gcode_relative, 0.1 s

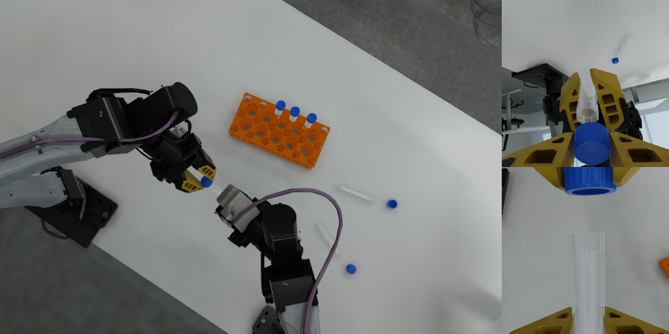R 189 -10 154, 11 82 -56, 99 -14 -1, 13. L 200 49 212, -10 -74 -67, 95 -28 16, 20. Camera 211 -50 971, 8 5 -100, 55 -84 0

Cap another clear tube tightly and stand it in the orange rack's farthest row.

T1 G91 G1 X0.0 Y0.0 Z0.0 A0.0 B0.0 C0.0 S0.0
T2 G91 G1 X-0.4 Y0.1 Z-1.0 A-0.1 B-0.1 C0.0 S7.2
